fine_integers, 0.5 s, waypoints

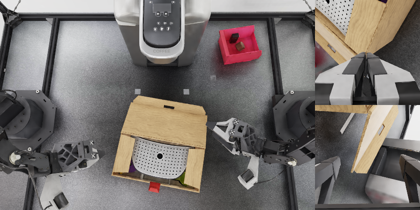R -42 -146 102, 36 82 -43, 23 37 90, 71. L -118 167 159, 12 -64 -76, -19 73 -65, 0. Camera -165 1 815, 27 2 -96, 1 -100 -2
-4194,-14592,10248,5917,24421,15524,7064,-11777,16713,15866,-3437,28838,-10768,0

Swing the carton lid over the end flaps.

-1982,-10860,11290,5516,24336,15296,7096,-12306,16988,16297,-1331,29235,-10648,0
